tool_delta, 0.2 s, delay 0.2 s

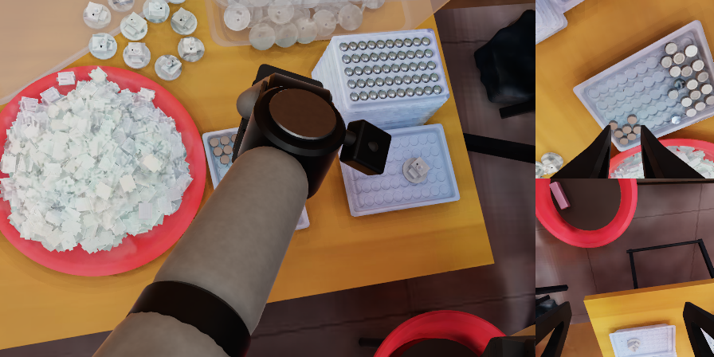R 359 550 -40, -4 100 0, -100 -4 -3, 90. L 128 634 191, 5 100 2, -26 3 -96, 23. Camera 710, 20 95 23, 98 -20 0

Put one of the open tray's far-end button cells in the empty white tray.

R500500500500500500499 L479502507497495510501
